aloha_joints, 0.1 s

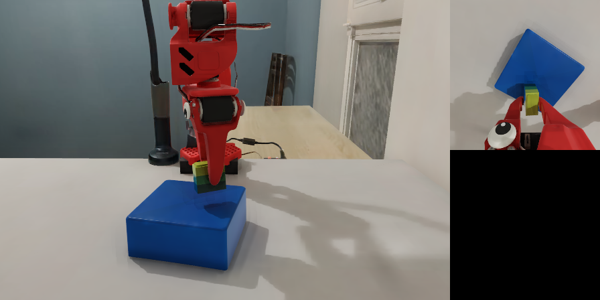R joints -7 16 -15 89 17, 234 25 85, 1 1 -100, -94 -35 -1, 15. Camera 574 54 215, -95 -5 -30, -5 100 -1
[-0.120, 0.284, -0.267, 1.548, 0.297, 0.13]

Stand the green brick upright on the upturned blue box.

[-0.061, 0.257, -0.224, 1.538, 0.172, 0.00]
